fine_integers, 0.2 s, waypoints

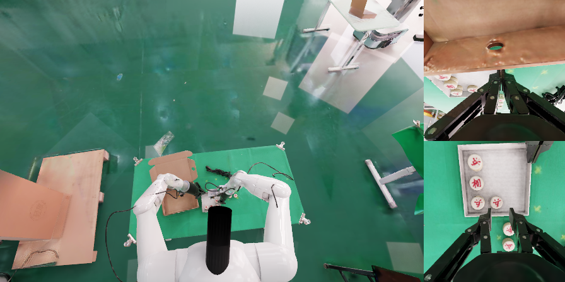R 354 -46 53, 0 25 -97, 100 0 0, 31. L 410 56 25, 1 -45 -89, 100 2 0, 2. Camera 55 0 1442, 48 -2 -88, -7 -100 -2
35369,-4636,5340,-20822,-20896,-2590,3139,40991,5614,2483,19408,19762,-4578,171

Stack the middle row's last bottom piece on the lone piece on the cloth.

34959,-3117,4619,-20731,-21017,-2538,2998,40972,5641,2495,19418,19760,-4574,0
